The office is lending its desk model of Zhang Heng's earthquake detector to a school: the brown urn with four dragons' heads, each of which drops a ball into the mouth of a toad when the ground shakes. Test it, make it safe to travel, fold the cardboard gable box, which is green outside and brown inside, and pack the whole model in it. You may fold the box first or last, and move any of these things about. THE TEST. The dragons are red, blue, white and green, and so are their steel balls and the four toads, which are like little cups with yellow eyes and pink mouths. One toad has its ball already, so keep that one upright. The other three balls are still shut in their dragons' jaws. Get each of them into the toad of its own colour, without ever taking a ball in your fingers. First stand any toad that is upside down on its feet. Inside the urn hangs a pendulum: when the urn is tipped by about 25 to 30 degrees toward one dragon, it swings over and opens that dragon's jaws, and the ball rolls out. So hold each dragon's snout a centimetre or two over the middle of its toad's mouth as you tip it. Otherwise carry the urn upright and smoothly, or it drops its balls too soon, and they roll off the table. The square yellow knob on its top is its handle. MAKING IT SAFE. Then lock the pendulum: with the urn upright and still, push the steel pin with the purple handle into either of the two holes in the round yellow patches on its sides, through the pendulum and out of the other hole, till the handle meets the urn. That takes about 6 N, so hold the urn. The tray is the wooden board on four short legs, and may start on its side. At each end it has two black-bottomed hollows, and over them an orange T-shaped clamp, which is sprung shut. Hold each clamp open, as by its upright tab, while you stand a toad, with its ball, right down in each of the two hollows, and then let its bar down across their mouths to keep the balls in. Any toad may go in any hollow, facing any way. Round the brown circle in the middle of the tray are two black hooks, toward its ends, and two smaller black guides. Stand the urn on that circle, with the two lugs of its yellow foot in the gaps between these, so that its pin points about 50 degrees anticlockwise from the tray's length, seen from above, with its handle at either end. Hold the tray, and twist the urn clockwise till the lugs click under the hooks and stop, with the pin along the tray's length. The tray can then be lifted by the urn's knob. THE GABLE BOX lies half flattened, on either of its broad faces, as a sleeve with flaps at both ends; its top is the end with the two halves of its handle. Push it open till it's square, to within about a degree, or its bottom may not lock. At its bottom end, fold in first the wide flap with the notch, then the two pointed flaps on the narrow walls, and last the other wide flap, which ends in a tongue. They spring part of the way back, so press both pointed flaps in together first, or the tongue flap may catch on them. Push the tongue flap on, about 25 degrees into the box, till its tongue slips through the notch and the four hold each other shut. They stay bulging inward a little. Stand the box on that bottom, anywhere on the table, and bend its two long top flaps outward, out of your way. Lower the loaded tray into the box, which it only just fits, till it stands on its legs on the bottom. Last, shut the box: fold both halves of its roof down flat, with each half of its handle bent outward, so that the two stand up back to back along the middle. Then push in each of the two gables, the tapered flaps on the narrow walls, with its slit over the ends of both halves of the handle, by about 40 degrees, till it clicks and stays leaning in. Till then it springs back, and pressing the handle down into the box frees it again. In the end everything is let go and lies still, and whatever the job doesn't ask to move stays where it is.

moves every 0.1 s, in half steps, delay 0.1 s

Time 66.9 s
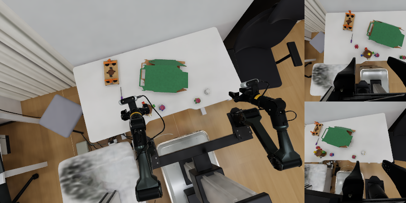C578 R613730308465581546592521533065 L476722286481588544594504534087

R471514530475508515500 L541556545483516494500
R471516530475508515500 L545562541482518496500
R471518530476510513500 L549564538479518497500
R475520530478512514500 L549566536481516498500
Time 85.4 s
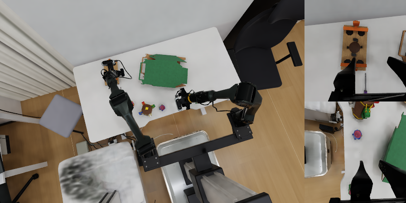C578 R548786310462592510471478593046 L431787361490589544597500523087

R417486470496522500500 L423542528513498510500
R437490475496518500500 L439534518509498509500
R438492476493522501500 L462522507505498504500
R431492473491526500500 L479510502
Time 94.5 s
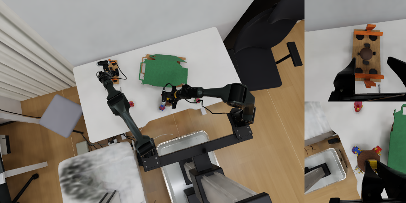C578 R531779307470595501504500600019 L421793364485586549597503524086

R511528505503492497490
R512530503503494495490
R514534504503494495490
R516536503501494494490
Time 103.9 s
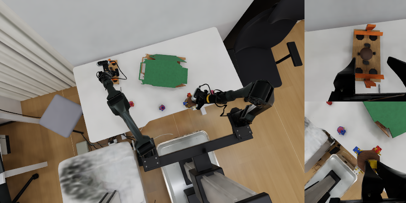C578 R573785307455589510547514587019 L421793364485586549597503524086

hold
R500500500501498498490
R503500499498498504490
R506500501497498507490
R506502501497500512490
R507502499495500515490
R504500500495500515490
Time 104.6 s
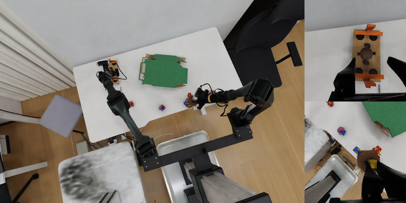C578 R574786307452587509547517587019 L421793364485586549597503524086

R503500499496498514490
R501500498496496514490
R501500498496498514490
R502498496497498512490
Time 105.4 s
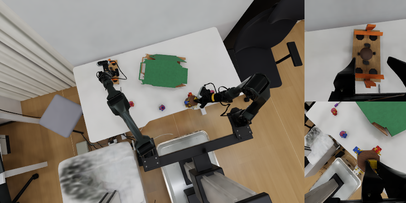C578 R576786308441581507545526585019 L421793364485586549597503524086

R502496496497496512490
R503496495497496512490
R503496495497496512490
R503496493497496512490
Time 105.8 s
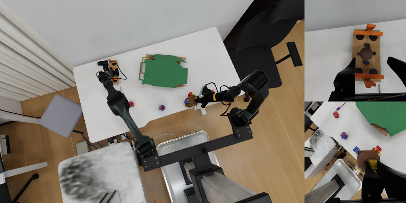C578 R576786308437578506544529585019 L421793364485586549597503524086

R503496493496496514490
R503496493495496515490
R505494494495496515490
R505494494496494518490
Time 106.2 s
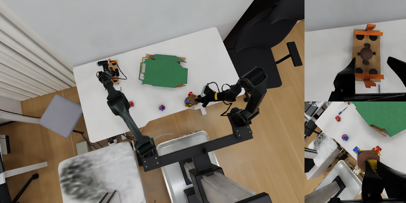C578 R577786309432574505542534584019 L421793364485586549597503524086

R506494492496494518490
R501494489496494514490
R497492488498496508490
R495494487497496505490
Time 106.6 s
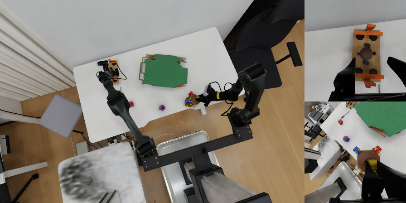C578 R579786310428569503539538584019 L421793364485586549597503524086

R496494489
R496496489
R496496489
R497496492
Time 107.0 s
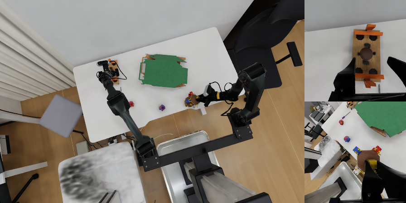C578 R578786309427568502538538584019 L421793364485586549597503524086

R499496493
R500498496
hold
hold
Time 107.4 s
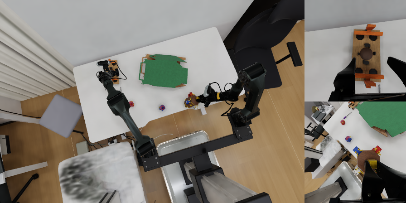C578 R578786308426567501537539584019 L421793364485586549597503524086

hold
R492498498504502486490
R482494496509500476490
R478494496511502466490
R479496502511504461490
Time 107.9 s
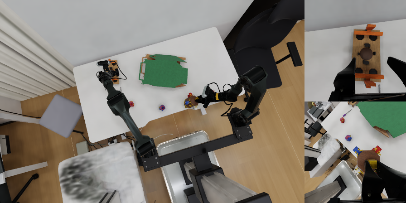C578 R577785307431572502538534586019 L421793364485586549597503524086

R480496506512506459490
R475492511514506460490
R482484511513508462490
R489476515513510462490
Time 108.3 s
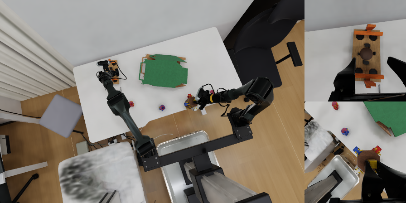C578 R574785306449586506543519588019 L421793364485586549597503524086

R516450527512514470490
R541428536511518476490
R558414542508522484490
R561410544503526488490
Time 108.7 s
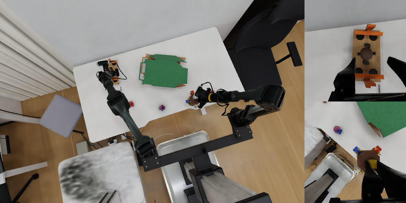C578 R577777310463592516551506586019 L421793364485586549597503524086

R563408545498530495490
R563408545497532501490
R563424545498532504490
R562440542497532505490
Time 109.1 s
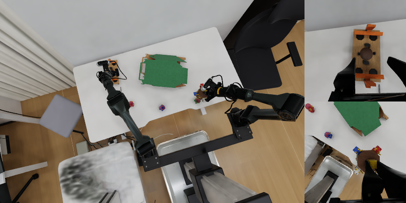C578 R588764317469592523566503575019 L421793364485586549597503524086

R550454534498526504490
R551474537497526503490
R554490540496530505490
R549496538496528505490
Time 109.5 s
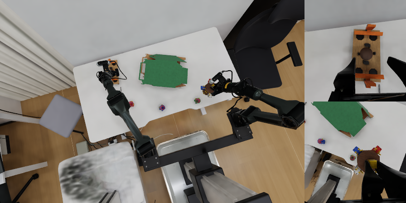C578 R598760324472592528578504563019 L421793364485586549597503524086

R547514533496528505490
R545534532496532505490
R539540529496530505490
R539546531498530504490
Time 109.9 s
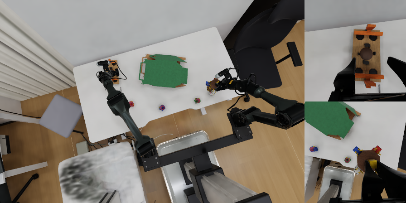C578 R606763330476592531587507548019 L421793364485586549597503524086

R538550533501530503490
R534548531502528501490
R534546531506524496490
R532542530509522495490
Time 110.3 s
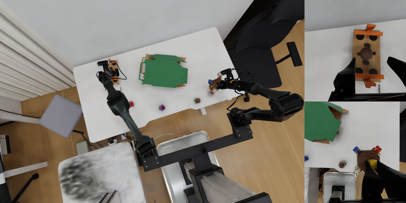C578 R612772334482592535594506534019 L421793364485586549597503524086

R530538529510520493490
R526532525508518493490
R516518518504512495490
R510516511502508496490
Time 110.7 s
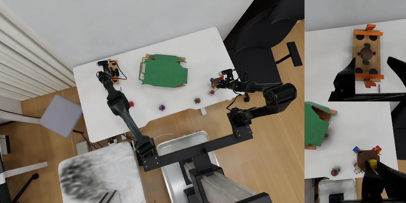C578 R618779339489590541597501524019 L421793364485586549597503524086

R504518506501504498490
R502520505
R500520504501502498490
R500518504
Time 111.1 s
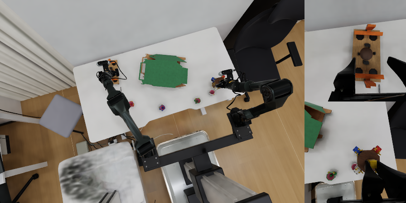C578 R620782340493590543598498521019 L421793364485586549597503524086

R500516504501504498490
R500516504
R501512503
R497508501
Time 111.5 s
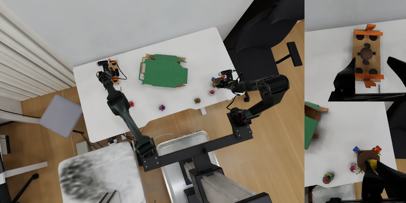C578 R621785341495590544598496520019 L421793364485586549597503524086

R494504499
R496502500
R494502499
R494502499
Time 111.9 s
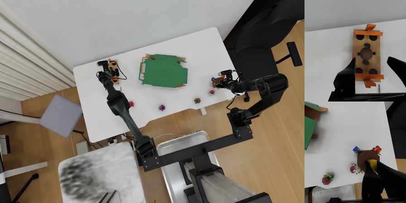C578 R621786341495589544598496520019 L421793364485586549597503524086

R496502500
hold
hold
hold
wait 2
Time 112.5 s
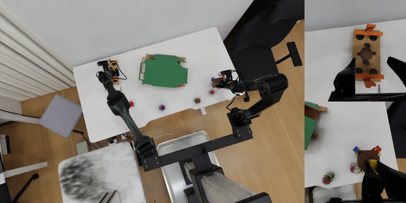C578 R621786341495590544598496519019 L421793364485586549597503524086

hold
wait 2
R499498497503500499490 L495524515
R499498497 L490550531500498500500
R501496498 L491556529
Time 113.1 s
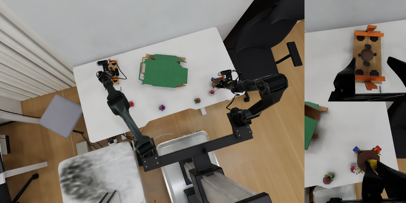C578 R620786341494590544598497520019 L420794366485585550597503524086

R502498496507500494490 L500554520
R501498494512500492490 L504546520
R502498492515500491490 L506526516
R504500491516500490490 L507512510
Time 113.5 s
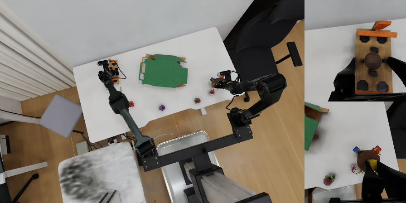C578 R619786340496588546598495519019 L418802370484585550597504525086

R503500493514500489490 L510514498497500497460
R505500494514500489490 L511514496497500497460
R507498494513500491490 L507514494496500498472
R507498494511500490490 L505512494496500498478
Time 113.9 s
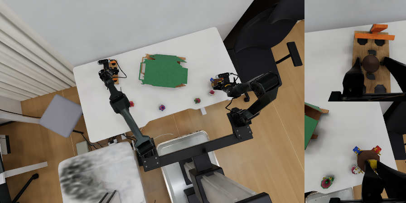C578 R618787340500585552598489518019 L418802372484585550597503525066

R507498494510500492490 L503498493496500498478
R507498494510500492490 L503482493499498497478
R511496496510500493490 L503484493
R511496496509502495490 L504474495
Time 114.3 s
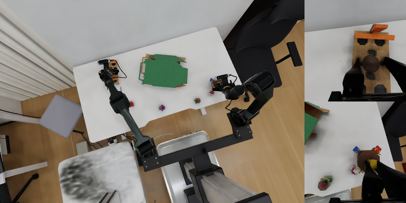C578 R618787339502583556597485519019 L419802371484585550597503525066

R511496496509502495490 L503464499
R511496496507502494490 L502458501
R511496496507502494490 L500458504
R511494496507502494490 L497460507
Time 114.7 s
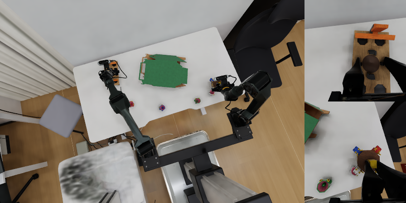C578 R617787339503581558597483518019 L420802369486587548597502525066

R511494496510500493490 L495462511
R509494495510500492490 L494462513
R510494493512502492490 L494462513
R510494493513502491490 L492462512
